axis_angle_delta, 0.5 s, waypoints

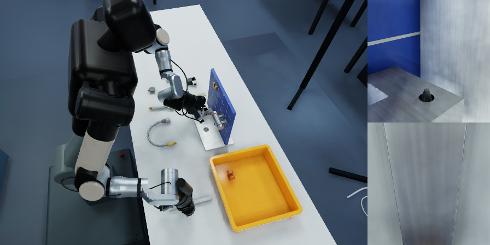R 207 -386 16, 31 0 -95, 0 100 0, 16. L 412 86 51, 71 1 -71, -71 1 -71, 11. Camera 92 -727 1114, 15 57 -81, 97 -26 0

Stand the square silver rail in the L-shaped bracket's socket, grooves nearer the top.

right position: 0.0 0.0 0.0; gripper: 0.0
left position: -0.1 -0.2 0.1; rotation: -0.73 0.33 -0.60 0.1; gripper: 2.2
